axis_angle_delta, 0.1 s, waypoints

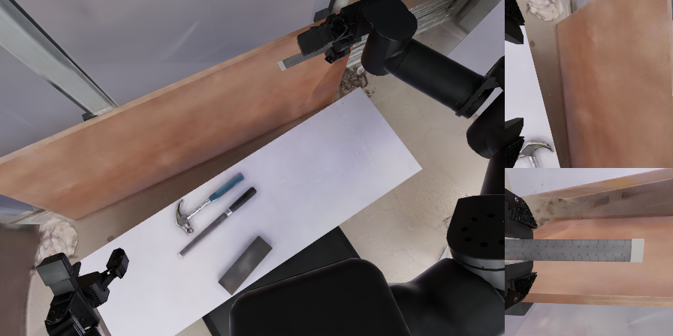R 533 -449 261, 29 -5 -96, 95 -13 29, 26. L 377 337 260, 56 -14 -81, -24 -97 0, 82. Camera 197 6 1148, 17 -11 -98, -54 -84 0

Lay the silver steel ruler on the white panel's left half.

right position: -2.5 3.9 -1.0; rotation: 0.66 -0.17 0.73 1.0; gripper: 0.0
